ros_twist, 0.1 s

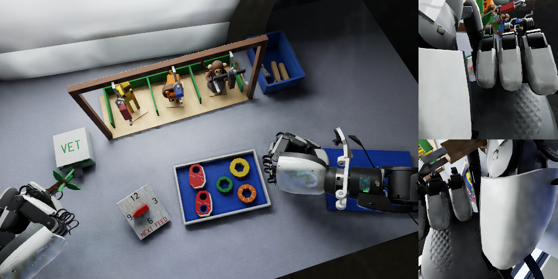R 417 -191 22, 64 -9 -76, -13 -99 1, 44, tips 22 109 81, 25 42 89, 23 74 8, 41 72 -2, 58 70 -13. L 388 310 150, 80 20 -57, 20 -98 -5, 12, tips 34 -90 68, 36 -56 74, 15 -76 6, 30 -74 -6, 46 -72 -18. Camera 225 27 636, 36 -7 -93, -20 -98 0

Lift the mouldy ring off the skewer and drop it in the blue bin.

right_twist: {linear: {x: 0.006, y: 0.001, z: -0.011}, angular: {x: 0.00, y: 0.00, z: 0.00}}
right_gripper: {position: 0.050}
right_thumb: {thumb_x: 0.000, thumb_y: 0.000, thumb_z: 0.000}
right_index: {index_x: 0.000, index_y: 0.000, index_z: 0.000}
right_middle: {middle_x: 0.000, middle_y: 0.000, middle_z: 0.000}
right_ring: {ring_x: 0.000, ring_y: 0.000, ring_z: 0.000}
right_little: {little_x: 0.000, little_y: 0.000, little_z: 0.000}
left_twist: {linear: {x: 0.000, y: 0.000, z: 0.000}, angular: {x: 0.00, y: 0.00, z: 0.00}}
left_gripper: {position: 0.000}
left_thumb: {thumb_x: 0.000, thumb_y: 0.000, thumb_z: 0.000}
left_index: {index_x: 0.000, index_y: 0.000, index_z: 0.000}
left_middle: {middle_x: 0.000, middle_y: 0.000, middle_z: 0.000}
left_ring: {ring_x: 0.000, ring_y: 0.000, ring_z: 0.000}
left_little: {little_x: 0.000, little_y: 0.000, little_z: 0.000}
